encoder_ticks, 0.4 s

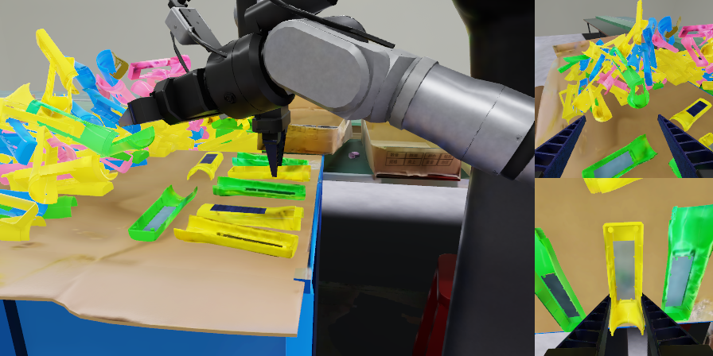R joints -94 -27 96 -81 -92 64 -28, 348 -17 23, 2 0 -100, 23 -97 0, 42. L joints 13 12 0 -133 17 39 95, 434 217 157, 94 -16 -29, -16 -99 0, 103. Camera 25 683 261, 42 -85 -32, -90 -44 0
974,1737,3142,1122,1001,2781,1730,42,2190,2180,2042,534,2245,2495,3129,103

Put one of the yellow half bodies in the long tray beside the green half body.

945,1713,3122,1095,978,2808,1730,25,2190,2180,2042,534,2245,2495,3129,103
